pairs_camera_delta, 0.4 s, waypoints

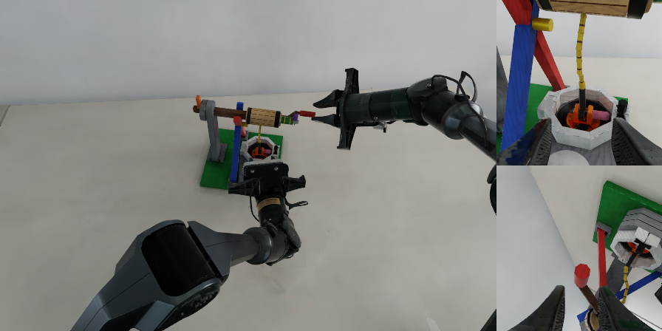R 156 -115 722, -66 -4 75, -12 99 -6, 27. L 32 -5 755, -10 -65 76, 99 -8 7, 46. Camera 714, 0 -56 -83

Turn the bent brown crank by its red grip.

R: position x=-20 y=+0 z=+23 rotation rx=-0.5 ry=-0.2 rz=+0.6 grip=+1 | L: rotation rx=+0.1 ry=-0.1 rz=+0.0 grip=-1
